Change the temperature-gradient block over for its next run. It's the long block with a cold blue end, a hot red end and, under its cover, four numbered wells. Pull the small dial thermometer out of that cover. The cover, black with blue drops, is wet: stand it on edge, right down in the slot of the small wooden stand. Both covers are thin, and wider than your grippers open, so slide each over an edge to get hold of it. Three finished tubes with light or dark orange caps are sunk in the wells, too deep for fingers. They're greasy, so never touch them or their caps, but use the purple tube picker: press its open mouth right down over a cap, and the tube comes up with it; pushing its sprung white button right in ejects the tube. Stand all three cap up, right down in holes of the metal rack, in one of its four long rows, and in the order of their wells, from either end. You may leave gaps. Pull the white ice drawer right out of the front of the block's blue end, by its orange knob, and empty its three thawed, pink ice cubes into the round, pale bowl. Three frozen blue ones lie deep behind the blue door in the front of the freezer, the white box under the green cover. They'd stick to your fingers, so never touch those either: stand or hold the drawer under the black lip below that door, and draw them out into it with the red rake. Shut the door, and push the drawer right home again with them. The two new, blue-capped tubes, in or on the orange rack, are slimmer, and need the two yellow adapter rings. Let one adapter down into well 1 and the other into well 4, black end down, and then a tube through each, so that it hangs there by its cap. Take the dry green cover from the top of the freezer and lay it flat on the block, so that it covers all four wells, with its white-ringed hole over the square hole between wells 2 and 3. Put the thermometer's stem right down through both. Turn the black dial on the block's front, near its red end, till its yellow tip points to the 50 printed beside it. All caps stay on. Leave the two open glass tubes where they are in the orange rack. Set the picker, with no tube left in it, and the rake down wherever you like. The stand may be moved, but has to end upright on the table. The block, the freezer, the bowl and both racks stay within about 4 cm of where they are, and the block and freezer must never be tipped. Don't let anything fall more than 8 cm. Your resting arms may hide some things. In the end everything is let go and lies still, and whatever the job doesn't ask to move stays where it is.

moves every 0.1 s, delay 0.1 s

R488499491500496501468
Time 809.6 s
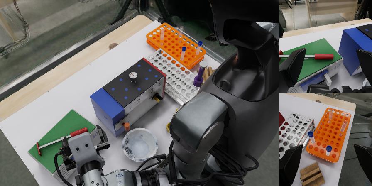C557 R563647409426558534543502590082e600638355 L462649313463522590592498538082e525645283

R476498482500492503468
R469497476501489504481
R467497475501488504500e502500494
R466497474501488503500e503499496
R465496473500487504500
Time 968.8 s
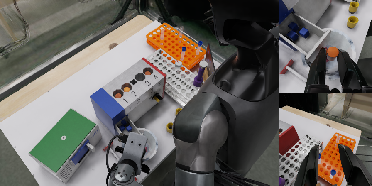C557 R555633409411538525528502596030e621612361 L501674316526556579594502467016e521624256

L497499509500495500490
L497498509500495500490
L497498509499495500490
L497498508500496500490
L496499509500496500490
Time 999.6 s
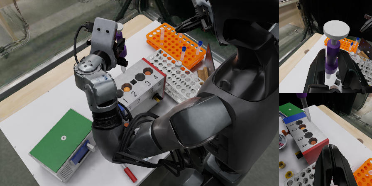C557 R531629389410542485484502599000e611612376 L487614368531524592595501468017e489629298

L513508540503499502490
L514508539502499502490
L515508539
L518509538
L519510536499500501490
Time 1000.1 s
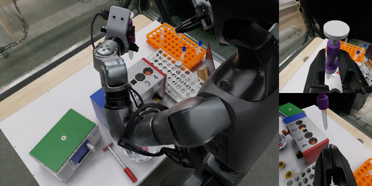C557 R531629389410542485484502599000e611612376 L493619384529522593595503470017e493631309

L521511535
L524512532497500500490
L525512527496500500490
L523510521496499500490
L519508517496499500490
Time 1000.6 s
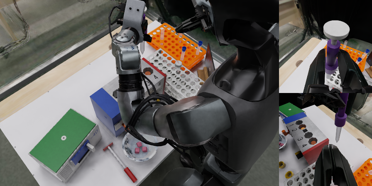C557 R531629389410542485484502599000e611612376 L502625398528527592596500471017e499632319

L513504512
L508504508
L507506505500501500490
L507505505
L506505504
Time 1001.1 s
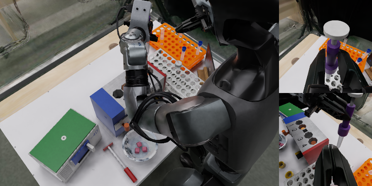C557 R531629389410542485484502599000e611612376 L506630401527531591596498472017e502632322

L506503504
L506503504
L506502504
L506502504501501500490
L506499503
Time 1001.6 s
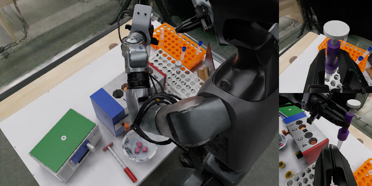C557 R531629389410542485484502599000e611612376 L506634401527531591596497473017e503634321

L505496503
L504495503
L504495503
L504495503
L505494503
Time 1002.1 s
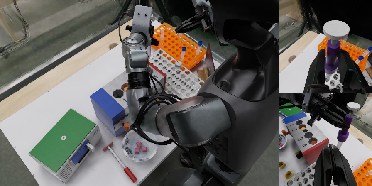C557 R531629389410542485484502599000e611612376 L507635402527532591596497473017e503634321

L505494503
L505494502
L505494502
L505494503
L505494503
L505494503
L504494503
L504494502
L505494502
L505493503
L505493503
L504494502
L504493503
L505493503
L504493503
L504493503
L505493502
L505493503
L504493503
L504493503
L504493503
L504494503
L504494503
L504494502
L504494502
L504495502
L504495502
L504495502
L503495502
L503495502
L504495502
L503495502
L503495502
L503495502
L503495502
L503495502
L503496501
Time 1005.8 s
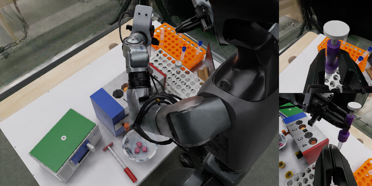C557 R531629389410542485484502599000e610612376 L507634402527531591596497473017e503634321

L502497501
L501498500
L501498500
R494500505 L500501501499501502490
R489500510 L499504502497501503490
R487503513 L499508502497501503490
R488506513 L499512500
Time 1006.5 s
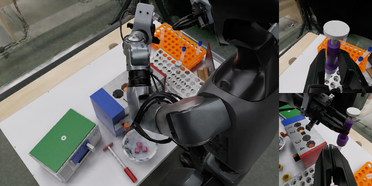C557 R528628391410540485484500599000e608612378 L508634403527533590596499471017e503633322

R487505513 L499513500
R487505513 L500514499
R487505513 L500515499
R489505511 L500515499
R491504509 L500512500
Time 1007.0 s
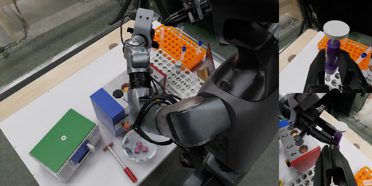C557 R522629396410541485484501599000e601614382 L507640403527534590596500471017e504634321

R494503507 L500511500
R494502506 L500510499
R495501505 L500511499
R494501505 L500510499
R495500505 L500510499
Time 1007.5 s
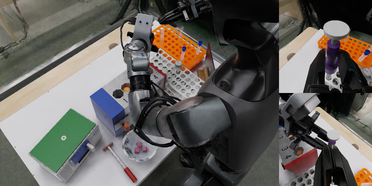C557 R519629399410542485484502599000e597614384 L507644403527534590596500472017e505636319

R495500504 L501509499
R497500503 L501506499
R498500501 L501503499
L502502499
L502502499
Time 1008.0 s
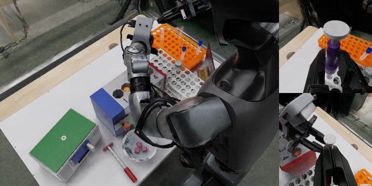C557 R517630400411542485484502599000e595614385 L507646403527534590596500472017e505636319

L501501499
hold
L501501499
L501501499
hold
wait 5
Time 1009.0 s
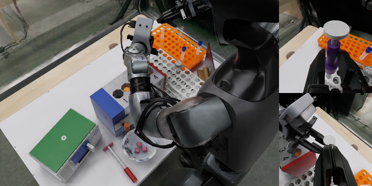C557 R517630400410542485484502599000e594614385 L507646402527534590596500471017e505636319

hold
R491503500
R482505500
R482509501
R488513502
R495514502
R498513501
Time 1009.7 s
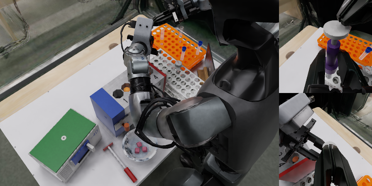C557 R511632400411542484483503599000e590616386 L507646402527534590596500471017e505636319

R500513501
R501515501
R502517501 L500498501
R503518501 L500498501
R503513500 L500498501
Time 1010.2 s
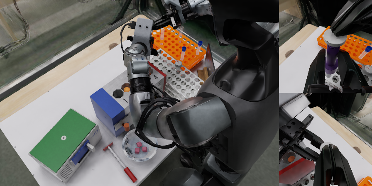C557 R510637400410541484484501599000e589619385 L507647402527535590596499471017e505636319

R502508500
R502493499
R501479499
R511474499
R520475499
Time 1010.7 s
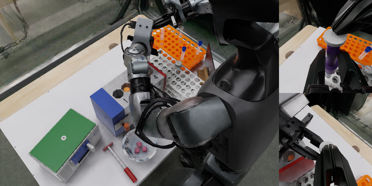C557 R511635401411543485484500599000e590617385 L507647402527535590596500471017e505636319

R531486499
R536490499
R531492499500499504500
R526490499500498504500e520499489 L500497500
R522490500500498504500 L500493500
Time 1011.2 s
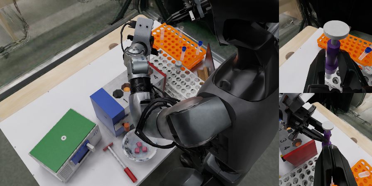C557 R525632401411544485485503599000e601613383 L507646402527534590596500471017e505636319

R521492502 L500491500
R518494502 L499491500
R515495502 L499493500
R511495502 L500495500
R506496501 L500494499
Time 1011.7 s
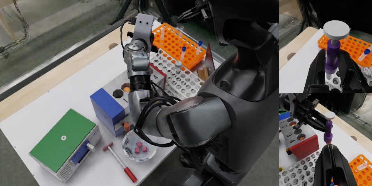C557 R534631402410541484484503599000e606613379 L507643403527535590596501471017e504635320

R503497501 L500492499
R502499501 L500490500
L500491500
L500491499
L500494499
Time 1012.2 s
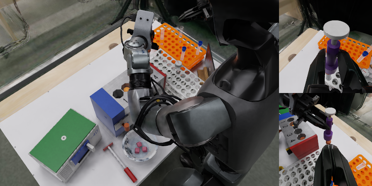C557 R534630402410541484484502599000e607613379 L507640403527535590596501471017e504635320

L499496500
hold
hold
hold
hold
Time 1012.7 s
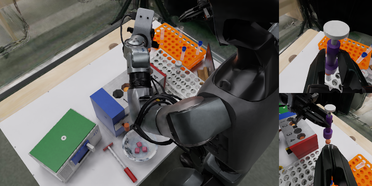C557 R535630402410541484484502599000e607613379 L507639403527534590596501471017e504634320

hold
L494500486
L488499472498501500490
L486496463499502500490
L488495462498504500490
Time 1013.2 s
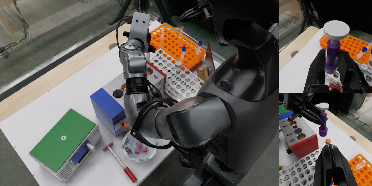C557 R535630402410541484484502599000e607613379 L504639397526536589596500472017e502635316

L488495462499504500490
L486495461499503500490
L487496462499503500490
L486495461499503500490
L486496462499503500490
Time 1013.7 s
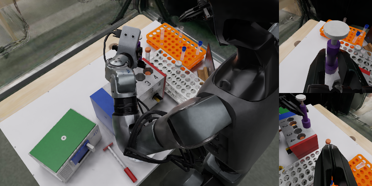C557 R535630402410541484484502599000e607613379 L497638380530539587595500468017e496635303

L486496464499502500490
L487495469499502500490
L490495474
L491497478500502500490
L493498482
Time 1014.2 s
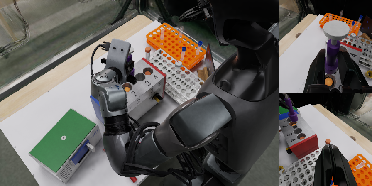C557 R535630402410541484484502599000e607613379 L492637366533541585594499465017e494633291

L494499487
L496504492499500501490
L497507495
L497510496497500501490
L497513496496499501490
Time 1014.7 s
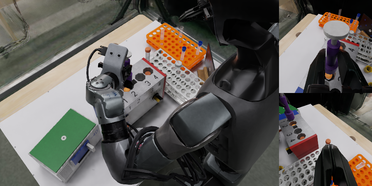C557 R535630402410541484484502599000e607613379 L491636362534541585593500463017e494633287

L497514496496499501490
L497514496496499502490
L496511496497499501490
L497508497
L497506497
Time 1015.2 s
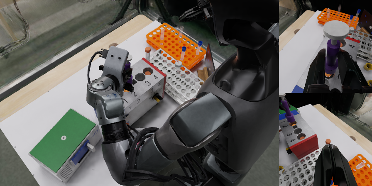C557 R535630402410541484484502599000e607613379 L491639362534543583593499462017e495633287

L497505497
L497505497
L497505497
L497505497
L497505497
L497505497
L498504498
L499503498
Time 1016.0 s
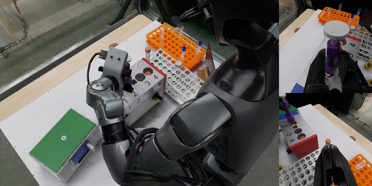C557 R535630402410541484484502599000e607613379 L490640361534544583593499463017e495633286

L499501499
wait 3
L499503499
L499506499
L499507499
L500508500
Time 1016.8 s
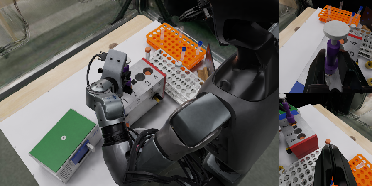C557 R535630402410541484484502599000e607613379 L490642361533545583593499463017e495633286

L501505500
L501503500
L501504500
L501507500
L502506500
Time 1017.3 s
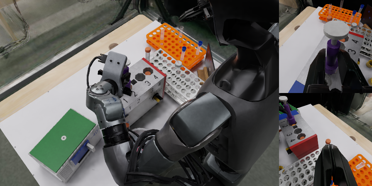C557 R535630402410541484484502599000e607613379 L490644361533545583593499463017e496633285

L502505500502500499490
L501505501504500499490
L500506499507500497490
L498506496509500496490
L498502497508500497490
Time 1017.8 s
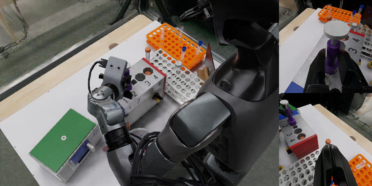C557 R535630402410541484484502599000e607613379 L490647360534540585593499463017e498635284

L499500498504500499490
hold
hold
hold
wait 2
L500504500502500500490
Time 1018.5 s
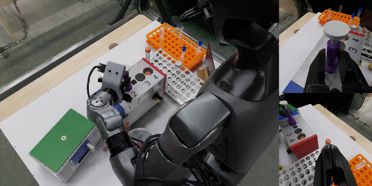C557 R535630402410541484484502599000e607613379 L490647360535535587593499463017e501636283

L500509500
L499509499
L500509499
L501510499
L500512499499500499490
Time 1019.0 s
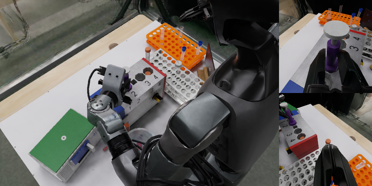C557 R535630402410541484484502599000e607613379 L489649359535533588593500463017e502637282

L500512499
L500512499
L501511499
L501508499
L501506499
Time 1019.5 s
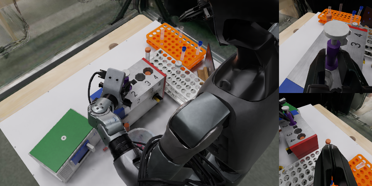C557 R535630402410541484484502599000e607613379 L489652359535532588593500463017e503638283

L500505499
L500505499
L500504499
L501504499
L501504499
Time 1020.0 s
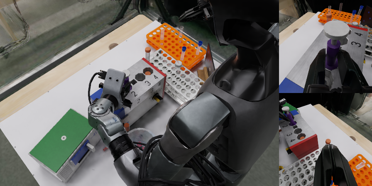C557 R535630402410541484484502599000e607613379 L489653359535532588593500463017e503638283

L500504499
L500504499
L500504499
L500504499
L500504500
L500503500
L500503499
L501503499
L501503499
L501503499
L501503499
L501503499
L501503499
L501503499
L501503499
L500503499
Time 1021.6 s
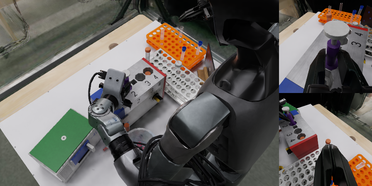C557 R535630402410541484484502599000e607613379 L490653359535532588593500463017e503638283

L500503499
L500493500
L500483501
L500471501
L500461501
L501456502504501500490
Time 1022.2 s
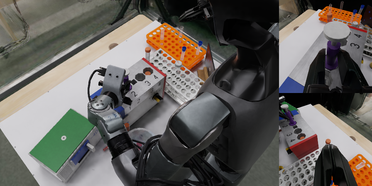C557 R535630402410541484484502599000e607613379 L489649359534536587593499464017e501637283

L501456502504501499490
L501456502504501499490
L501457502503501499490
L502457501503501499490
L502458501503501499490
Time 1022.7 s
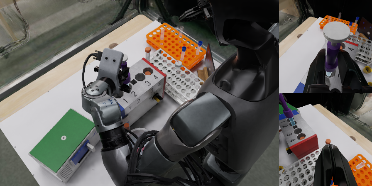C557 R535630402410541484484502599000e607613379 L489633359534536587593499464017e495632285

L503456500503501499490
L502454500503501499490
L506456503503501498490
L509460507504501497490
L518474517506502495490
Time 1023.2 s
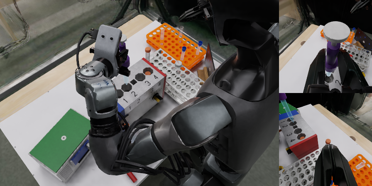C557 R535630402410541484484502599000e607613379 L489616360534534588593499464017e488626291

L525487525508503493490
L530494530508503492490
L521494520506503496490
L521495520505503498490
L524497525505502498490
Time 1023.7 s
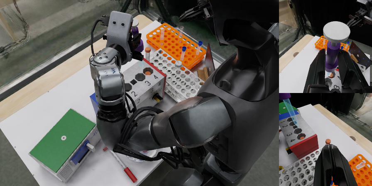C557 R535630402410541484484502599000e607613379 L497613370537524590593493463017e490629304

L531496532506503497490
L519495522504501499490e504501513
L516500522502501502490e501498509
L522505524501503502490
L530507531502504501490
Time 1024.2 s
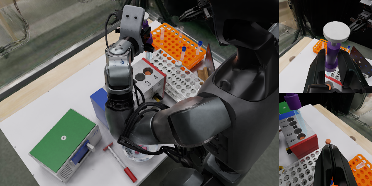C557 R535630402410541484484502599000e607613379 L506616380538523590593492463017e493631310

L522515530499502505490
L517518527497502507490
L512518522497501508490
L511514519498501507490
L507504513501501504490
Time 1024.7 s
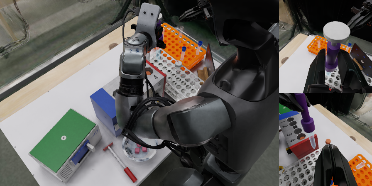C557 R535630402410541484484502599000e607613379 L514626390538532587592496461017e496631316

L505501508502501502490
L504501506503502501490
L504503505503502501490
L503502505503502501490
L503500504503501501490
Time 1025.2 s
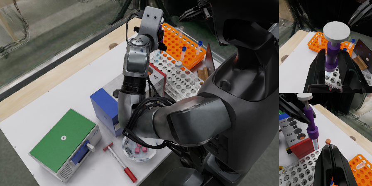C557 R535630402410541484484502599000e607613379 L514631392537535586592498461017e497632316

L503499504503501501490
L503499504503501500490
L503499505503501500490
L503497505503502500490
L503493504503502500490
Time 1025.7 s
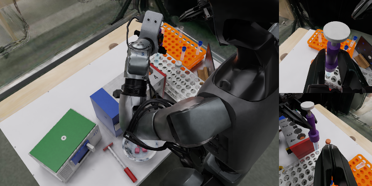C557 R535630402410541484484502599000e607613379 L514635393536537586592499461017e498633315

L503491503504502500490
L503490503504501500490
L503490504504501500490
L504489504504502500490
L504489503504502500490
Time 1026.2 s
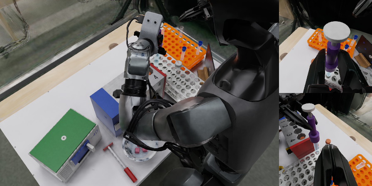C557 R535630402410541484484502599000e607613379 L514636393536537585592499461017e498633315

L504489503504502500490
L504489504504501500490
L504489504504501500490
L504489504504502500490
L503489503504502500490
L504489503504502499490
L504489504504502499490
L503489504504501500490
L503489504504501500490
L503489503504501500490
L504489503504502500490
L504489503504502499490
L504490503504502499490
L503489504504501499490
L503489504503501500490
L503490504503501500490
